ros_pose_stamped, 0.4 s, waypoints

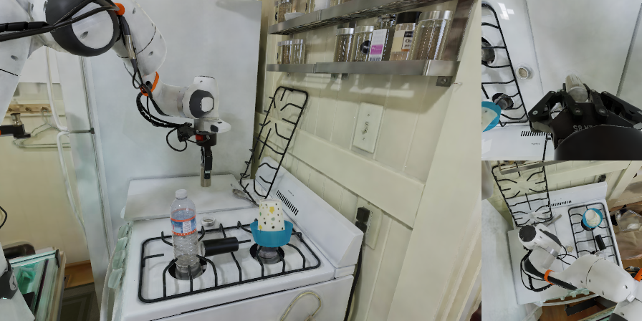R 569 315 125, 0 -2 -100, 24 97 -1, 44. Camera 247 -543 505, 45 83 -33, 89 -46 5
pose: {position: {x: 0.5686, y: 0.3147, z: 0.1251}, orientation: {x: 0.121, y: 0.993, z: -0.007, w: 0.002}}
gripper: {position: 0.0439}

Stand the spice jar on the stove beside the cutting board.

pose: {position: {x: 0.4257, y: 0.2062, z: 0.1280}, orientation: {x: 0.112, y: 0.994, z: -0.002, w: -0.001}}
gripper: {position: 0.0036}
